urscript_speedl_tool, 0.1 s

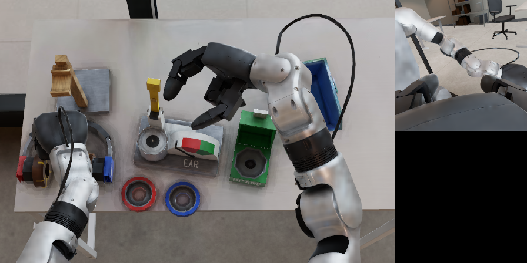R -21 753 307, -74 20 -64, -60 21 77, 54, tips -27 54 130, -29 117 127, -56 47 56. L -236 994 327, -21 98 -1, -3 1 100, 43, tips 13 51 126, 11 101 131, 44 34 51. Camera 1029, 0 94 34, 100 0 0

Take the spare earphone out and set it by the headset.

speedl(in_tool([0.000, 0.000, 0.000, 0.00, 0.00, 0.00]), a=5) # right
rq_move(96) # right
set_thumb([0.000, 0.000, 0.000]) # right
set_index([0.000, 0.000, 0.000]) # right
set_middle([0.000, 0.000, 0.000]) # right
speedl(in_tool([-0.008, 0.001, 0.031, 0.00, 0.00, 0.00]), a=5) # left
rq_move(190) # left
set_thumb([0.000, 0.000, 0.000]) # left
set_index([0.000, 0.000, 0.000]) # left
set_middle([0.000, 0.000, 0.000]) # left
